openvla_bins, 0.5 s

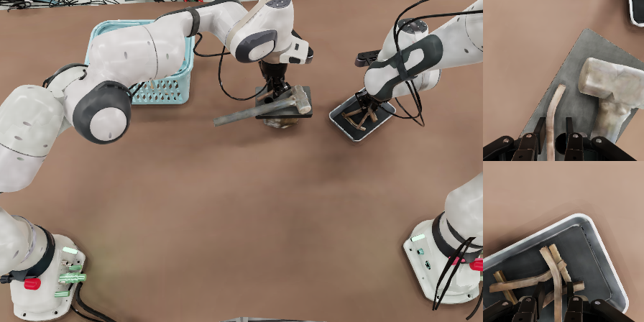R 416 -172 1240, 1 45 89, 97 -20 9, 28. L 100 -217 1186, 6 44 90, 52 75 -41, 28. Camera 1071, -1 -45 -89

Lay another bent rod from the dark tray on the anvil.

128 127 128 128 128 128 79 128 128 127 128 128 127 80
